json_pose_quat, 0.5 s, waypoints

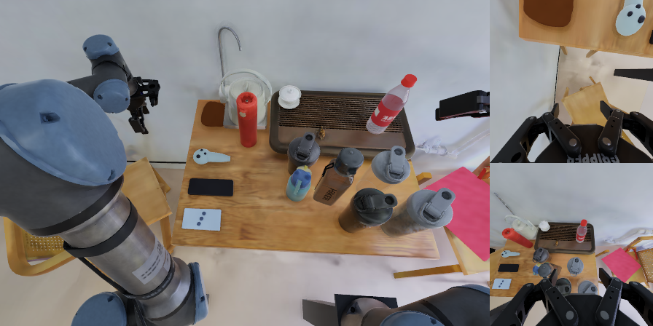R 370 -355 422, 47 0 -88, 3 -100 2, 87. L 589 408 82, 0 3 -100, -98 -19 -1, 87. Camera 81 -1 769, 46 6 -88, 5 -100 -4
{"right": {"position": [0.370, -0.355, 0.422], "rotation": [0.004, 0.970, 0.014, 0.243], "gripper": 0.087}, "left": {"position": [0.589, 0.408, 0.082], "rotation": [0.012, -0.770, 0.638, 0.010], "gripper": 0.087}}

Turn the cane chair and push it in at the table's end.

{"left": {"position": [0.646, 0.656, 0.054], "rotation": [0.016, -0.817, 0.576, 0.022], "gripper": 0.088}}
